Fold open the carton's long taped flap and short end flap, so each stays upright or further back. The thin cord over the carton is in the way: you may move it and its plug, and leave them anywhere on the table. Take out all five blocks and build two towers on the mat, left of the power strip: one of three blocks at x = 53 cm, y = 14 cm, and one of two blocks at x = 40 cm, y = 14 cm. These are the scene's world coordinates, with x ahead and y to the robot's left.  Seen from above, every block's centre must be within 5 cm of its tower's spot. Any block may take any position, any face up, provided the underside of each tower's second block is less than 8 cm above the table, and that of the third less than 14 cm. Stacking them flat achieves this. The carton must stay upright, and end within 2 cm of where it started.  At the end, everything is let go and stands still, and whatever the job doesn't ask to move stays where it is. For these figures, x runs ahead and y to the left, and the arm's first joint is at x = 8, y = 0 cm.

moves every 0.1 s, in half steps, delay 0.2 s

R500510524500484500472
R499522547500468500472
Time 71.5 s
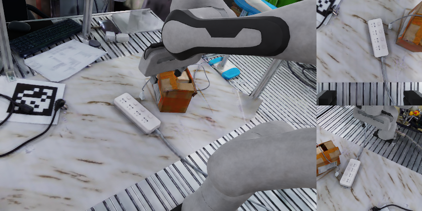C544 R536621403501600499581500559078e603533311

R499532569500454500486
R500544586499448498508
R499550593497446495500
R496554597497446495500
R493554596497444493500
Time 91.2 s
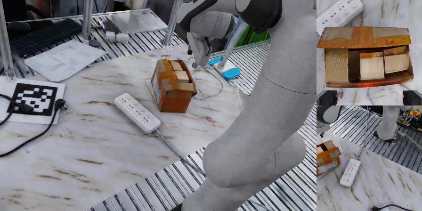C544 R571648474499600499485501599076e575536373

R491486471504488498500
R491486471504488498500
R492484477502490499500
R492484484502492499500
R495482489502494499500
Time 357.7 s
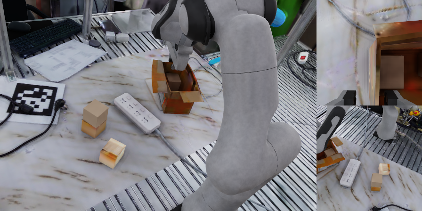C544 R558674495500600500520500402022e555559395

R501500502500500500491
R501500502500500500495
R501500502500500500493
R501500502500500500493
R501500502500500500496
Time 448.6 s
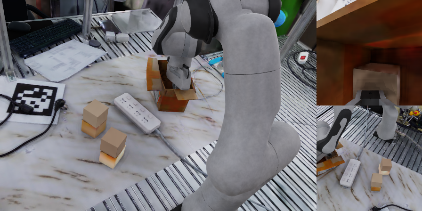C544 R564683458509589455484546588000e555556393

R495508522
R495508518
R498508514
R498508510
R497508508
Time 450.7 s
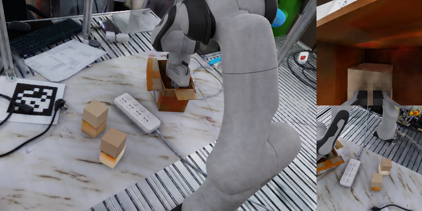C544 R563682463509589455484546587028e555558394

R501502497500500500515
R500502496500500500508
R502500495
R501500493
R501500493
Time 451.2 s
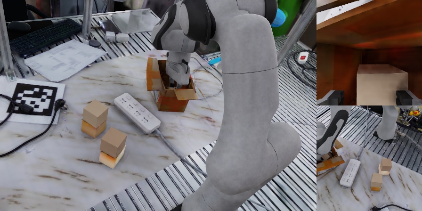C544 R563682464509589456483545588060e555559395

R502500490497500499500
R503500488
R504500485495500498500
R504500480493500499500
R505500478490500498500
R504500476490500498500
R506502475490500498500
R506502475490498498500
R505502473488498497500
R507504472488498497500
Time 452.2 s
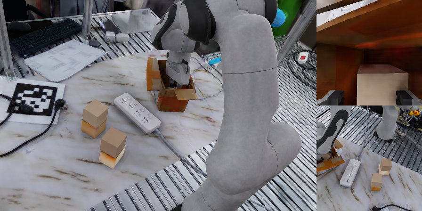C544 R563682463508588454484547587060e555559395

R507504472488498497500
R508504474489498496500
R508506474489496496500
R510506473489496494500
R509506472487496495500
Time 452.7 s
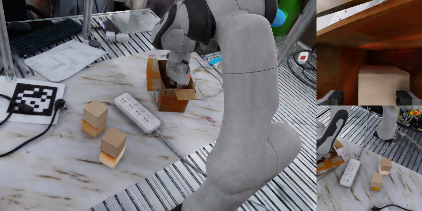C544 R563682461508587451484549585060e555559395

R511506471487496495500
R511508475489496494500
R510508480491496495500
R511508482491496495500
R511508482493496494500
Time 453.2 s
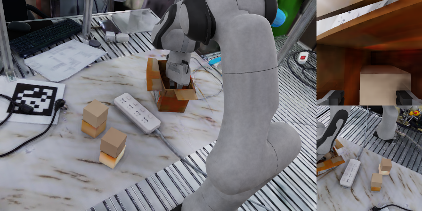C544 R563681460508585449484552584060e555559395

R511508482493496494500
R510508482493496494500
R510508484493496494500
R510508484493496494500
R510508484493496494500
R510508484493496494500
R510508484493496494500
R510508484493496494500
R510508484493496494500
R510502484493496494500
R509496487493496494500
R510490489493496494500
R508484490493496494500
R509480496496496495500
R507474501498496496500
R506474508505496497500
R504472514510496498500
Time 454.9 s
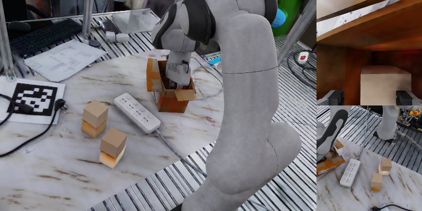C544 R563681459508585447484553583060e555559395

R504470518515496500500
R503470516514496498500
R504470509510496498500
R503468503506496499500
R504468498506496499500
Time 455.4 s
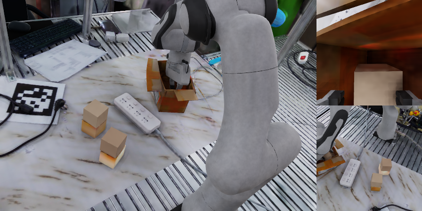C544 R563681461508587451484550585060e556559395

R504468498506496499500
R504468498505496497500
R505468496
R503474492
R502484490
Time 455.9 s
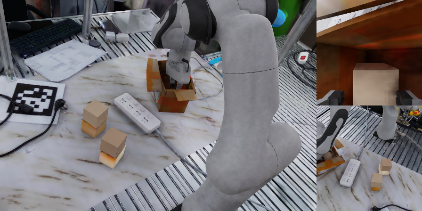C544 R563679463509588453483548586060e556557394

R502494490
R501504493
R501508497
R501508502
R501506506
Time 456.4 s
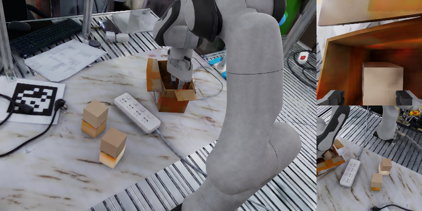C544 R563677461509588453482547586060e557555392

R502504508
R503504507
R502504508
R501504506
R499504507
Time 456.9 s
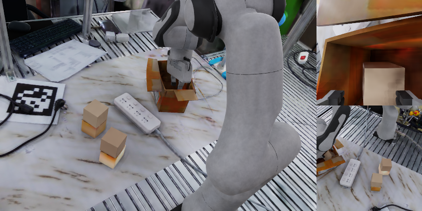C544 R563677461509588454483547586060e557555392

R498504505
R499508507498500501518
R497512508498500501518
R498516510497500499511
R497516508
R497516508496500502500
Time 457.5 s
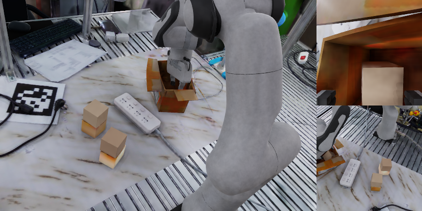C544 R563678461510588454483547586079e556555392

R494516507
R494514507495502503500
R494514507495502503500
R492514506493502503500
R492514506493502503500
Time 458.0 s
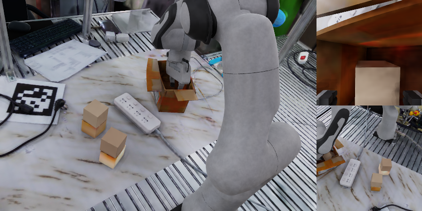C544 R563680462512588453483548586077e555558394

R491510504494504505500
R492506502494504505500
R491502500494504507500
R493498499494504507500
R491498500494504507500
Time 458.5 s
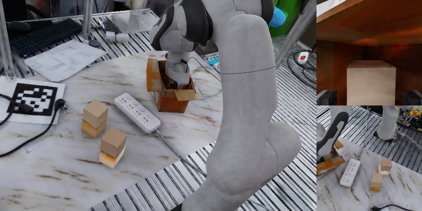C544 R563682463513587453483549585077e554560395

R491498500494504507500
R493498499496504506500
R496500500498504505500
R496502500
hold
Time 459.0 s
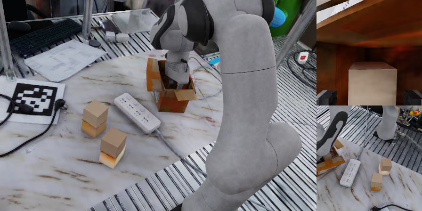C544 R563682463511586451483551585077e555560396

hold
hold
hold
R499504498
R499508498
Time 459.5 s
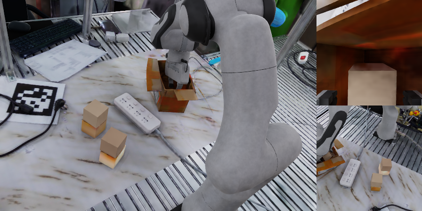C544 R562682463509586450484550585077e556560396

R501512497
R501514497
R504516498
R502516499
R503518501
R503518501
R503514503
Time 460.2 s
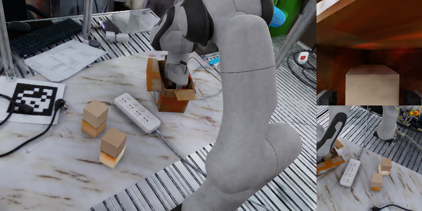C544 R562684462509586449484552584077e555561397

R504510505
R504508505
R504508505
R503508503
R503506501
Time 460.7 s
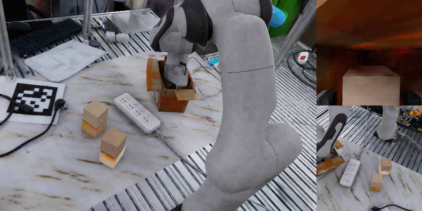C544 R562685462510586450484551584077e555562397

R504506498
R503504497
R503504497
R502504495
R502504495
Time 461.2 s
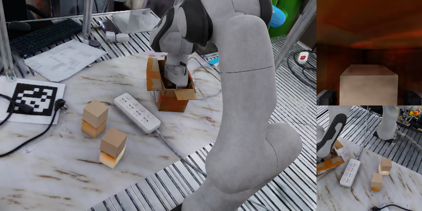C544 R562686463510587451483550585077e555562397

R502504495
R502504495
R502502495
R502502495
R502502495498500501460
R502502495498500501460
R502502495497500499460
R500502496499500498460
R500502496499500498460
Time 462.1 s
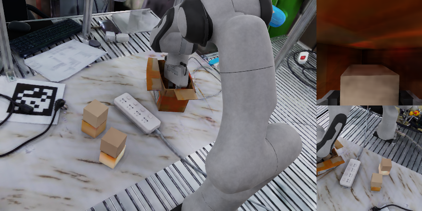C544 R562686463509587451483550585061e555562397

R500502496499500498460
R500502496
R500502496
R500502496
R500502496
R500502496
R500502496
R500502496
R500502496
R500502496
R500502496
R500502496
R500502496
R500502496
R500496496
R501488497
R499476498
R499466498
R500440500
R500414500
R499370503
R498330505
R500344504
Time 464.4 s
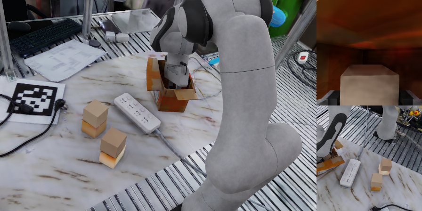C544 R562683463509586450483551585061e556560396

R500332504
R499328503502500495490
R479330492504494494490
R458330486508490494490
R460366485507490492490
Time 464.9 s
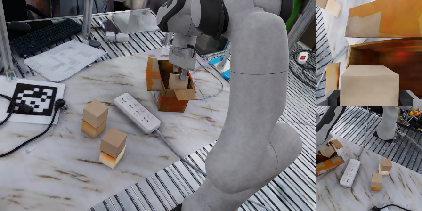C544 R562661464506587450480550584061e560551389

R444402475512488492490
R436434466513484494490
R426454459515480495490
R441464463515484495490
R439462462518482496490
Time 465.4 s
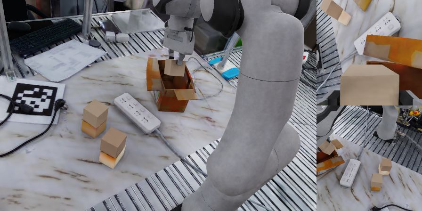C544 R552648463508589455473546585061e561544382

R436456461519482498490
R428452458522480501490
R443450462520484500490
R441450454520484500490
R442452450521482502490
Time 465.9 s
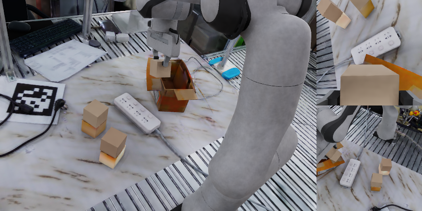C544 R535648457512593464460537584061e559541376

R435454444523480503490
R449456451521484502490
R450454444519482502490
R452454439520482504490
R447456432520478506490
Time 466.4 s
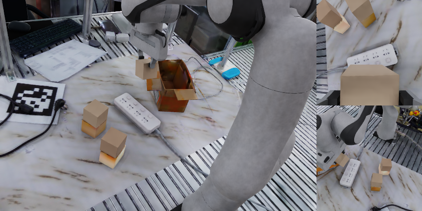C544 R524647451512595472450530581061e560538370

R460456441520484504490
R459456435518482505490
R459456431520482506490
R454458424521480508490
R465458434519484507490
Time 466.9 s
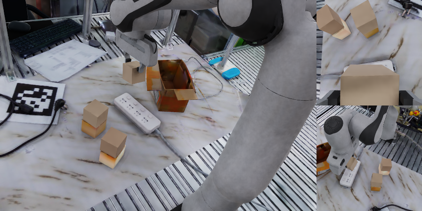C544 R512647440509598481438521576061e562534363

R465458428519484507490
R463458429519482509490
R458458423520480510490
R465460434517484508490
R464460431517484508490
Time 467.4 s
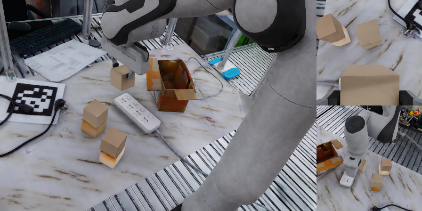C544 R503646428505599489428511569061e564531356

R461460430519482509490
R454462424521480512490
R467462438519484509490
R471478443518484510490
R477490451518484510490
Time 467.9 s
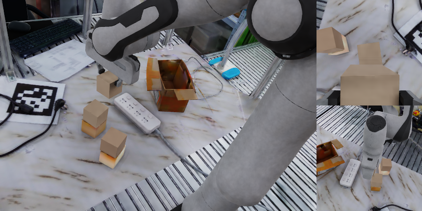C544 R493646416500600496420502559061e566530352

R478498457517484512490
R484496465515486509490
R489498476512488508490
R495498489511488506490
R497500497509490505490
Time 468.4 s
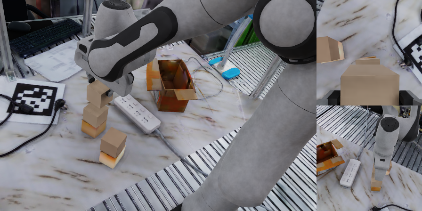C544 R489650409495600502415495553061e566529350

R496500500509490505490
R492502502508492503490
R490502502506492504490
R489504501506492504490
R487504501506492504490
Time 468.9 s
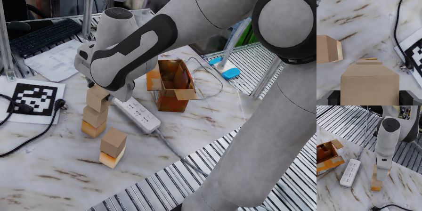C544 R490653408493600504414492550061e565530350

R487498501506494504490
R488492499504496505490
R488486499503496503490
R488484499503496503490
R488482499503496503490
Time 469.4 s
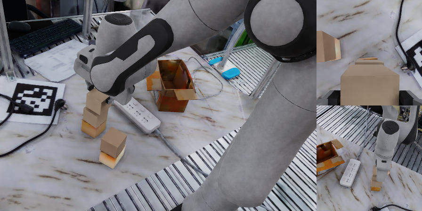C544 R490656408492600505413491548061e563530351

R488482499503496503490
R488482499
R491484500
R496484502
R500486504
R504488505
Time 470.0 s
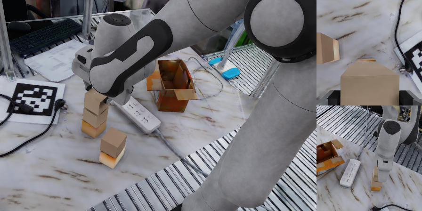C544 R488655407491599506412489547061e563530351

R505492502
R505496502
R506500499
R505502497
R505502496
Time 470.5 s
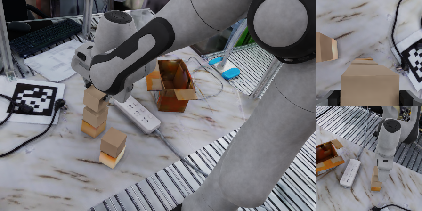C544 R488654408490599507412488547061e564530350

R503502497
hold
hold
hold
hold
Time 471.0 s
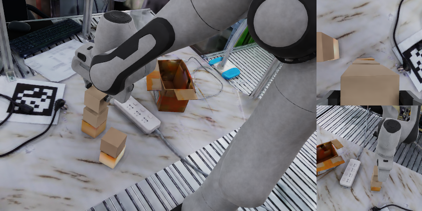C544 R488654408491599506412489546061e564530350

R502504499
R502508499
R499514498
R499518498
R499522498
R498526501
R496528502
R495532503
R494530505
R492528506
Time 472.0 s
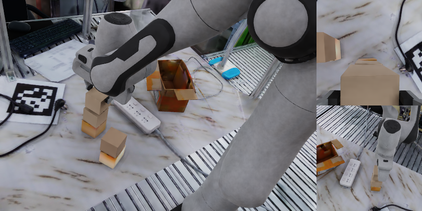C544 R489655407492600505412490546061e564530350

R490526507
R490524507
R490524507
R492522506
R493518503
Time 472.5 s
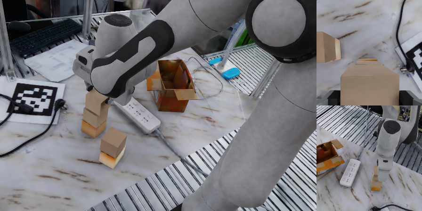C544 R489656408491599506412489546061e563530351

R495508503
R494500501
R496500500
R496500500
R496500500
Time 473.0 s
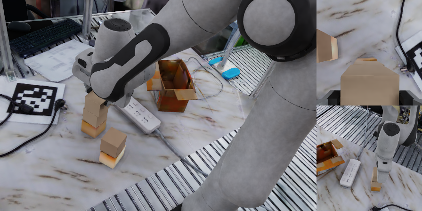C544 R489659408491599507412489546061e561531352

R496500500
R496500500
hold
hold
hold
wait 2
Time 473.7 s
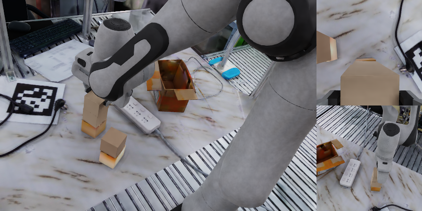C544 R488658408490599506412488547061e561531352

R502500499500500500516
R503500501500500500516
R503500501500500500515
hold
hold
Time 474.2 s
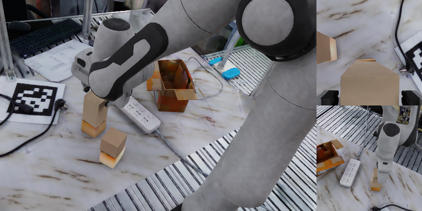C544 R488659408490599506412489546078e561531352

hold
hold
hold
hold
hold
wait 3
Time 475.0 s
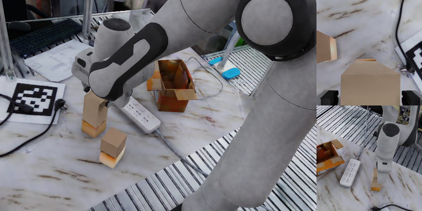C544 R488659408490599506412489547074e561531352

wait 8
R501482497
R503466497
R506448495
R512436492
R533418491
R553408491
R574402492
R591400491
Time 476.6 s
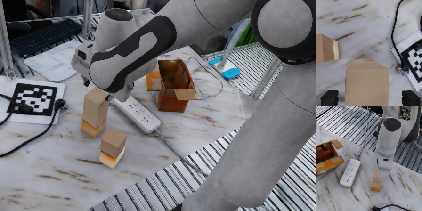C544 R488651408489599505412488547074e567529349

R600402487
R603404485
R578434484
R555464486
R534490489
